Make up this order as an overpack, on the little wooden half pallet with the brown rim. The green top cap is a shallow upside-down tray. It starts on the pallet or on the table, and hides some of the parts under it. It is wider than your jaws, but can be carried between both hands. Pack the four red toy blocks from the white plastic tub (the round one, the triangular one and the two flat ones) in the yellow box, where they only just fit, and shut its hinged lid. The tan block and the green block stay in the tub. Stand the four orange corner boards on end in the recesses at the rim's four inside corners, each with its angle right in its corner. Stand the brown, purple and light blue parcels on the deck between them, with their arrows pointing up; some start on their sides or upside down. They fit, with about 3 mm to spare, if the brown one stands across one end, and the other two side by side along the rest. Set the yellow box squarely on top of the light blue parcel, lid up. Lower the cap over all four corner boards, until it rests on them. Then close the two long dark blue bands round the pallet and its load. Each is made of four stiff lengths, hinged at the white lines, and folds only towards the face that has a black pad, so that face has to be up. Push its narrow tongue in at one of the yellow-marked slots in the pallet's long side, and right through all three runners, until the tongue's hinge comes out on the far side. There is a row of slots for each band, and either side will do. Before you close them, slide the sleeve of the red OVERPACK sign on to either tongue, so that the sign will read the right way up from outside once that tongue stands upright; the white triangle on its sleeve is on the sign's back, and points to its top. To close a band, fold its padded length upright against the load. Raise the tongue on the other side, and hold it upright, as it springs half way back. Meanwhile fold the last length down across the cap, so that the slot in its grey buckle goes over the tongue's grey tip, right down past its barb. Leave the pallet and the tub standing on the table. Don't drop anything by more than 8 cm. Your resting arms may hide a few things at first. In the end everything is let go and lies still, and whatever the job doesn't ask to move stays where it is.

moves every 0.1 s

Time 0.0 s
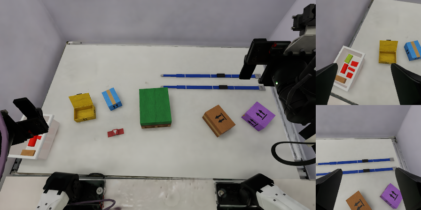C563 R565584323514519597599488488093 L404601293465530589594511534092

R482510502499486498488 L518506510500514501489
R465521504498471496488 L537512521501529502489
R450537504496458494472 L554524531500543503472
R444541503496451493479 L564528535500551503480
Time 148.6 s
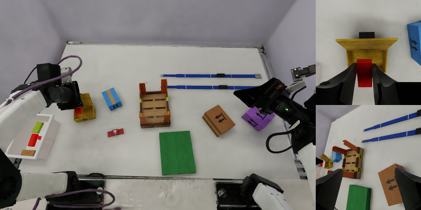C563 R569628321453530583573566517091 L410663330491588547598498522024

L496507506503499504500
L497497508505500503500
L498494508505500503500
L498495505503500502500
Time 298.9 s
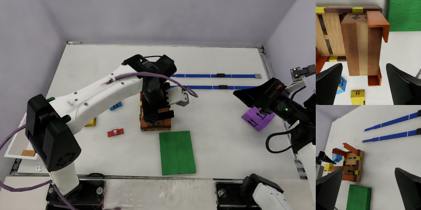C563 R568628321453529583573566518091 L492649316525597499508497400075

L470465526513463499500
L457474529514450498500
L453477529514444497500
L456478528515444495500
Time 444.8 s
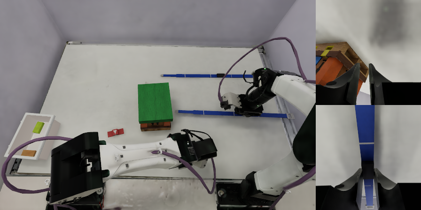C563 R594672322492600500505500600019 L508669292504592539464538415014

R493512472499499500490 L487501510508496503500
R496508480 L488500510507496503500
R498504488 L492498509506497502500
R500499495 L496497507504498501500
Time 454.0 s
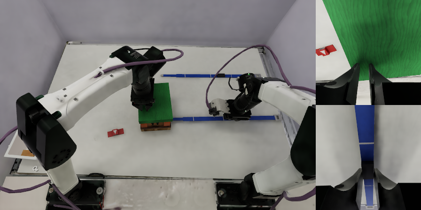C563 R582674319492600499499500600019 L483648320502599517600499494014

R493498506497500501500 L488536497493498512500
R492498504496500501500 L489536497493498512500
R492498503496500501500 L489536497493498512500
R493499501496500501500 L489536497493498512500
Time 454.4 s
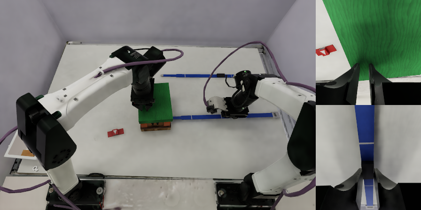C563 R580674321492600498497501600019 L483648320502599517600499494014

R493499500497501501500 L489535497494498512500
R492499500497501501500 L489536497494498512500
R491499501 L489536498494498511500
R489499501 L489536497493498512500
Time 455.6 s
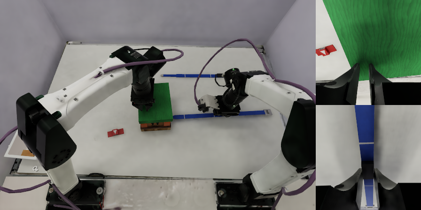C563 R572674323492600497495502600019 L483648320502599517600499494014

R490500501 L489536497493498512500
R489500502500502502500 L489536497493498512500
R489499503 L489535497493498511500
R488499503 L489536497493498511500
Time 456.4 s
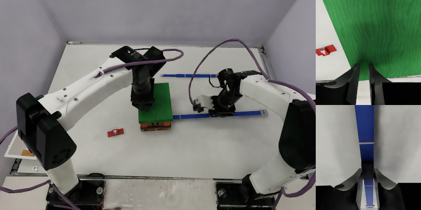C563 R567674323492600497495503600019 L483648320502599517600499494014

R487500505 L489536497493498512500
R487500505501502502500 L489536497493498512500
R487499505501502502500 L489536497493498511500
R487499506502502503500 L489536497493498511500
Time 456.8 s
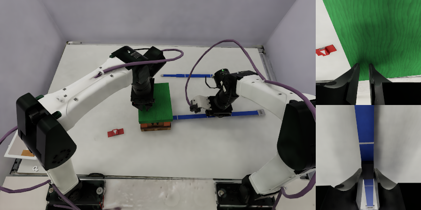C563 R564674322492600497495502600019 L483648320502599517600499494014

R487499507502502503500 L489536497493498511500
R487499507502502503500 L489536497493498512500
R487499506501501504500 L489536496493498512500
R486499506501501505500 L489536496493498512500
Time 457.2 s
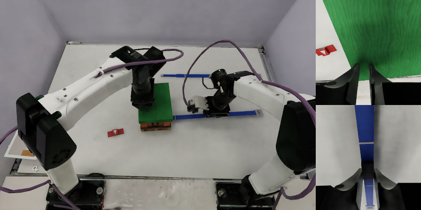C563 R562674322491600498494502600019 L483648320502599517600499494014

R486499506501501506500 L489536497493498512500
R484499506501501507500 L489536497493498512500
R482499506500501507500 L489536497493498511500
R481499506500501508500 L489536497493498511500
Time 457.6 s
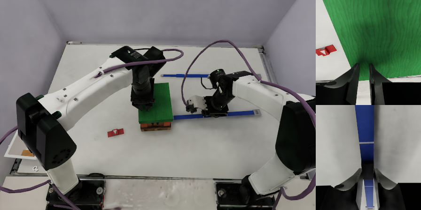C563 R559674323489599498494502600019 L483648320502599517600499494014

R481498506500501508500 L489536497493498511500
R482498505500501508500 L489536496493498512500
R482498506501501508500 L489536496493498512500
R481498506501501508500 L489536496493498512500
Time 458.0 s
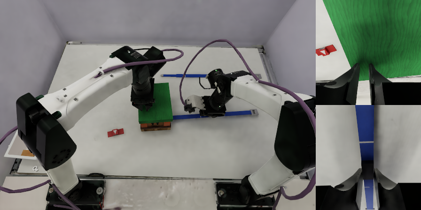C563 R556674323486599497493502600019 L483648320502599517600499494014

R483498506501501507500 L489536497493498512500
R484498505500501508500 L489536497493498512500
R484498504500501509500 L489536497493498512500
R483498503500501510500 L489536497493498511500
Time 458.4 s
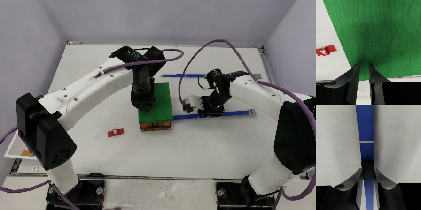C563 R554674322483598497493501600019 L483648320502599517600499494014

R481498502500501511500 L489536497493498511500
R481498500500501511500 L489536497493498511500
R481498500499501511500 L489536497493498512500
R481498499499501511500 L489536496493498512500
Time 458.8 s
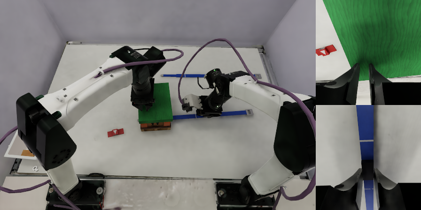C563 R551674322477597497493502600019 L483648320502599517600499494014

R484498498499501510500 L489536496493498512500
R483498498499501510500 L489536497493498512500
R482498498499501511500 L489536497493498512500
R481498498499501511500 L489536497493498511500
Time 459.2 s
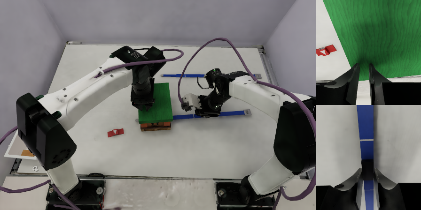C563 R549674322473596496493502600019 L483648320502599517600499494014

R481498497499501512500 L489536497493498511500
R481498497499501512500 L489536497493498511500
R480498497499501512500 L489536497493498512500
R481497497499501511500 L489536496493498512500
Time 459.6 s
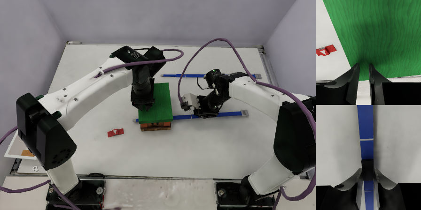C563 R546674322467594496493502600019 L483648320502599517600499494014

R480497498499501511500 L489536496493498512500
R481497497499501511500 L489536497493498511500
R481498497499501511500 L489536497493498512500
R481498497499501511500 L489536497493498512500
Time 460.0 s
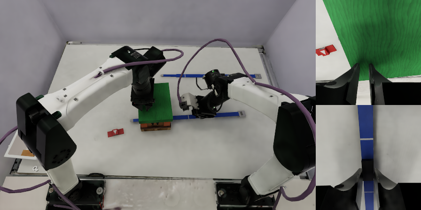C563 R543675321463593496493502600019 L483648320502599517600499494014

R480498498498501511500 L489536497493498512500
R480497498498501511500 L489536497493498512500
R480498498498501511500 L489536497493498511500
R482498498498501510500 L489536497493498511500
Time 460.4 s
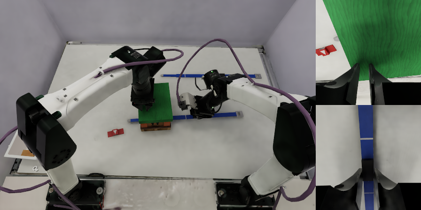C563 R540674321459591495494502600019 L483648320502599517600499494014

R482499498498501509500 L489536497493498511500
R482500498498501509500 L489536497493498512500
R481500498498501509500 L489536496493498512500
R481500498498501509500 L489536496493498512500
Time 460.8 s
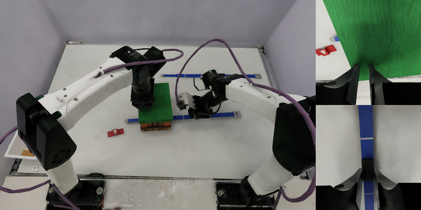C563 R537674321456590495494502600019 L483648320502599517600499494014

R481501498498501509500 L489536497493498512500
R480501498498501509500 L489536497493498512500
R480501498498501510500 L489536497493498511500
R481501498498501509500 L489536497493498511500
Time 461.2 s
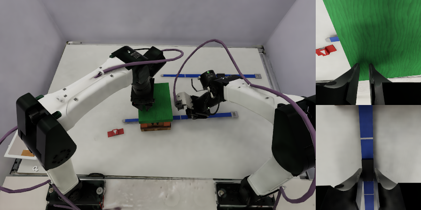C563 R534674321453588496494502600019 L483648320502599517600499494014

R482501499498501509500 L489536497493498511500
R482501499498500509500 L489536497493498512500
R481501499498500509500 L489536496493498512500
R480501499498500510500 L489536496493498512500
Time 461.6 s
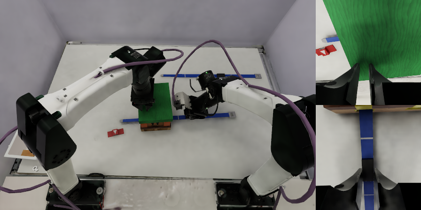C563 R532674321451587495494502600019 L483648320502599517600499494014

R480501498498500510500 L489536497493498512500
R480500498498500510500 L489536497493498512500
R480500498498500510500 L489536497493498511500
R480500498498500510500 L489536497493498511500
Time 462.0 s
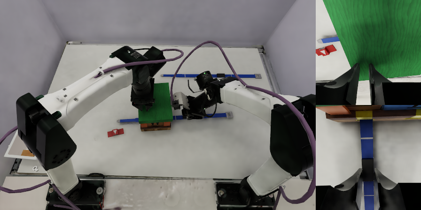C563 R529674320448585495494501600019 L483648320502599517600499494014

R480501498498500510500 L489536497493498511500
R480501498497500509500 L489536496493498512500
R480501498497500509500 L489536496493498512500
R480500497497500509500 L489536496493498512500
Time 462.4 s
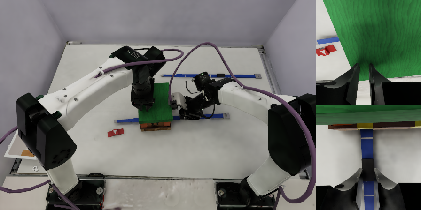C563 R526675320445583495494502600019 L483648320502599517600499494014

R481499497498500509500 L489536497493498512500
R479499497498500510500 L489536497493498512500
R481499497498499510500 L489536497493498512500
R487499498499499507500 L489536497493498511500
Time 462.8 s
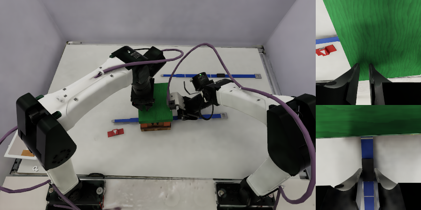C563 R523675320443582495494501600019 L483648320502599517600499494014

R493498500500499504500 L489536497493498511500
R494498500500500504500 L489536497493498511500
R495498500500500504500 L489536497493498512500
R495498500500500504500 L489536496493498512500
R495498500500500504500 L489536496493498512500
R495498500500500504500 L489536497493498512500
R495498500500500504500 L489536497493498511500
R495498500500500503500 L489536497493498511500
R495498500500500503500 L489536497493498511500
R495498500500500503500 L489536496493498512500
R495498500500500503517 L494518503498498507500
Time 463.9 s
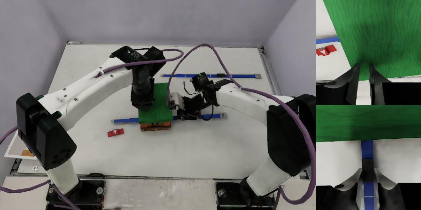C563 R523675320442581496494501600020 L483648320502599517600499494014

R496498500500499503517 L499500510503498503500
R502496498498498501514 L499490510505498502500
R511495496497498498500 L500481510507498501500
R519483495496498498500 L501478509505498501500
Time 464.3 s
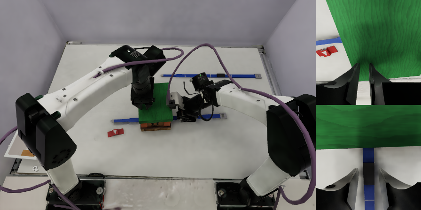C563 R521674319439579494493502600035 L483646321502598519600499494014

R524469496497497499500 L501477508503498501500
R531454502499497498500 L500482505
R534443506502497497500 L498491503500498502500
R548460523504498486500 L497500501499498503500
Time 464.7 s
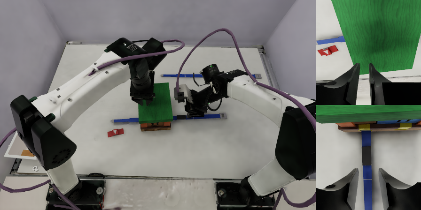C563 R528663322438578495493502600035 L483641322503598522600498494014

R562484538505500476500 L498501501499498503500
R571502550504501471500 L500501502
R575514554502502468500 L500501503
R576514554501501468500 L500501503
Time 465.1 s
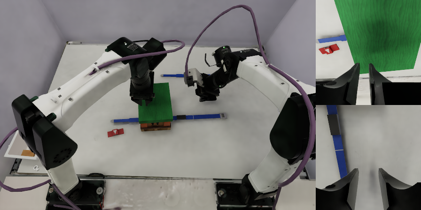C563 R543659339452587503498495600035 L483641322501598521600500495014

R574508554502501469500 L500501503
R573504554502501470500
R573504552501501470500
R572505549499502471500
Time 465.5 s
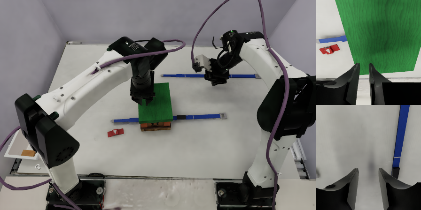C563 R560659360470595512501488599035 L483641323500598521600501496014

R570506547498502472500
R559509541499502478500
R548513535500502483500
R534523517498501487500
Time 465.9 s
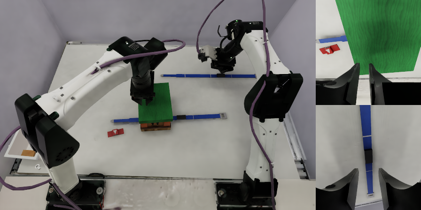C563 R573662377483597518504482598035 L483641323500598521600501496014

R525529507498500489500
R519524498497499490500
R517515498498499491500
R517502501500499492500
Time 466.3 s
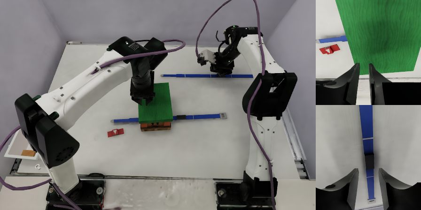C563 R574669378485598516504485599035 L483641323500598521600501496014

R516499501500499492500
R516499498499499492500
R516499498499499492500
R515499498499500493500
